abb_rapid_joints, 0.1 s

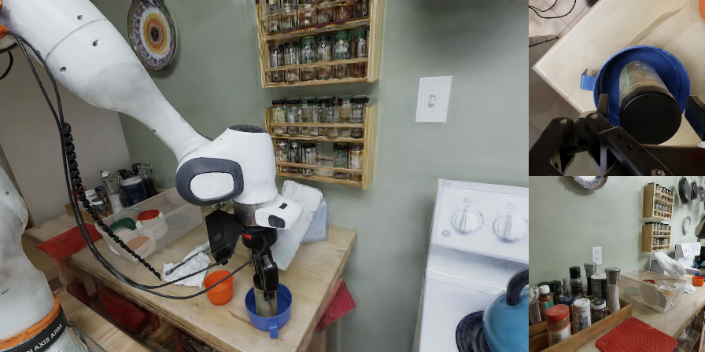R joints -25 1 -20 -147 1 148 -5, 318 -318 89, 0 0 -100, 67 74 0, 71. Camera -64 -598 518, 78 52 -35, 53 -85 -8
MoveAbsJ [-24.6,0.5,-20.1,-147.0,0.8,147.6,-4.8], vmax, fine, tool0;
g_MoveTo 71.4;

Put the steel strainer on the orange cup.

MoveAbsJ [-24.6,-1.3,-20.3,-146.6,-0.3,145.4,-4.0], vmax, fine, tool0;
g_MoveTo 71.6;
